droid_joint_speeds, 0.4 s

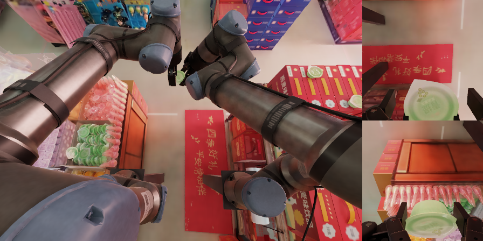R joints -58 -97 -117 -39 115 124, 470 7 429, 0 50 -87, -100 -1 0, 59. L joints -100 -95 -107 -68 90 -101, 470 43 441, 0 0 -100, 100 0 0, 88. Camera 74 -6 1017, 32 2 -95, 2 -100 -2

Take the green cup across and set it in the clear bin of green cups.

[0.00, 0.00, 0.00, 0.00, 0.00, 0.00, 0.47, 0.00, -0.01, -0.02, 0.03, 0.00, 0.00, 0.46]
